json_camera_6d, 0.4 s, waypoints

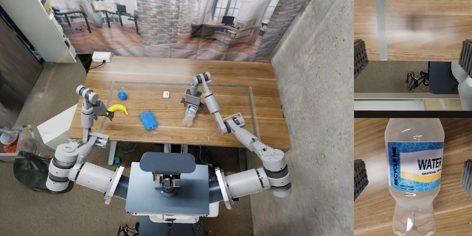R 101 -69 1360, 2 38 92, 94 30 -14, 81. L -443 6 1231, 0 42 91, 100 3 -1, 81. Camera 1259, 1 -46 -89
{"right": {"position": [0.101, -0.069, 1.360], "rotation": [0.333, -0.873, 0.357, 0.943, 0.300, -0.145], "gripper": 0.081}, "left": {"position": [-0.443, 0.006, 1.231], "rotation": [0.033, -0.909, 0.416, 0.999, 0.030, -0.014], "gripper": 0.081}}

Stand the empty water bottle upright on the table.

{"right": {"position": [0.097, -0.056, 1.376], "rotation": [0.333, -0.873, 0.356, 0.943, 0.301, -0.143], "gripper": 0.081}, "left": {"position": [-0.443, 0.006, 1.231], "rotation": [0.033, -0.909, 0.416, 0.999, 0.030, -0.014], "gripper": 0.081}}
